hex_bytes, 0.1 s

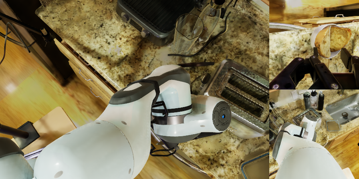R 69 870 197, -39 88 28, -58 -47 67, 46. Camera 1018, 0 96 28, 100 0 0

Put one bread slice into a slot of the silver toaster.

80D7EC8157DD8127F87BC
